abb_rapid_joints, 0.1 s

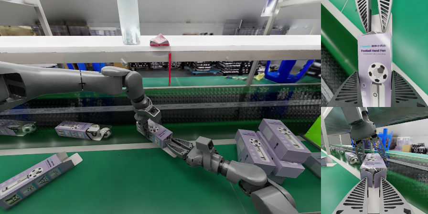R joints -96 -22 -2 -123 11 -13 35, 338 -26 89, 66 72 -20, 74 -68 2, 33. L joints -21 48 101 -108 -1 16 -60, 424 65 100, 25 -23 -94, -68 65 -34, 90. Base. Camera -117 31 577, 85 0 -52, -1 -100 0
T_ROB_R: MoveAbsJ [-95.6,-21.9,-2.3,-122.7,10.9,-13.2,35.1], vmax, fine, tool0;
T_ROB_R: g_MoveTo 32.6;
T_ROB_L: MoveAbsJ [-21.5,48.3,101.3,-107.9,-0.7,16.0,-59.7], vmax, fine, tool0;
T_ROB_L: g_MoveTo 90.3;
Set_base [0.0,0.0,0.0];

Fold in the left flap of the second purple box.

T_ROB_R: MoveAbsJ [-95.2,-21.9,-2.4,-122.8,10.9,-14.4,35.0], vmax, fine, tool0;
T_ROB_R: g_MoveTo 23.7;
T_ROB_L: g_MoveTo 78.2;
Set_base [-0.2,0.1,0.0];
